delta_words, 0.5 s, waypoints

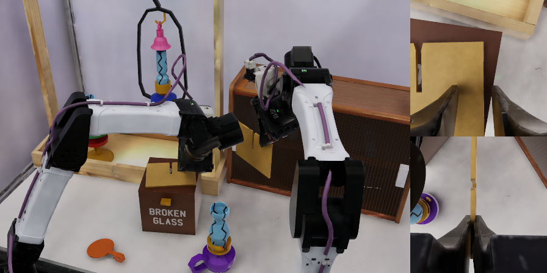R 128 590 874, -40 71 58, 82 0 57, 4. L -34 725 947, -11 66 74, 99 10 6, 30. Camera 884, 0 55 83, 100 0 0

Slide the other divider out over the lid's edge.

R right 0 tipaway 0 close 4 L left 14 down 2 tipaway 0 open 1
